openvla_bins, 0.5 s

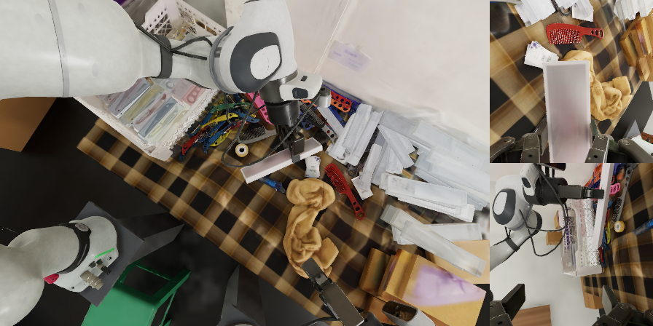R 113 184 424, -55 -69 47, 21 43 88, 87. L 126 -26 615, 28 74 62, 27 56 -79, 49. Camera 755, 0 -17 -99

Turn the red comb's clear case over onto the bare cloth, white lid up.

101 113 145 152 76 139 254 113 150 81 47 147 96 25
